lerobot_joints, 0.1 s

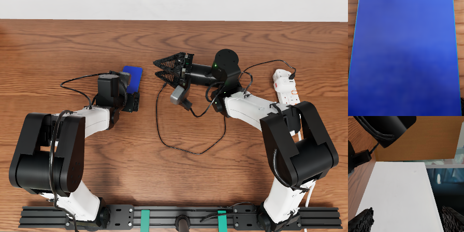R joints 22 115 63 55 -58 -89, 403 71 222, 17 99 0, -1 0 100, 54. L joints -5 109 45 12 4 4, 416 208 14, 62 -10 -78, -17 -99 0, 76. Camera 68 31 781, 33 0 -95, 0 -100 0
{"right_j1.pos": 22.2, "right_j2.pos": 115.4, "right_j3.pos": 63.0, "right_j4.pos": 54.8, "right_j5.pos": -57.8, "right_j6.pos": -88.8, "right_grip.pos": 57, "left_j1.pos": -4.6, "left_j2.pos": 108.6, "left_j3.pos": 44.9, "left_j4.pos": 12.4, "left_j5.pos": 3.9, "left_j6.pos": 3.6, "left_grip.pos": 80}

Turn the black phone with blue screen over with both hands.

{"right_j1.pos": 22.2, "right_j2.pos": 116.9, "right_j3.pos": 62.9, "right_j4.pos": 54.6, "right_j5.pos": -57.4, "right_j6.pos": -88.5, "right_grip.pos": 58, "left_j1.pos": -3.8, "left_j2.pos": 110.1, "left_j3.pos": 43.9, "left_j4.pos": 12.3, "left_j5.pos": 5.4, "left_j6.pos": 4.7, "left_grip.pos": 94}
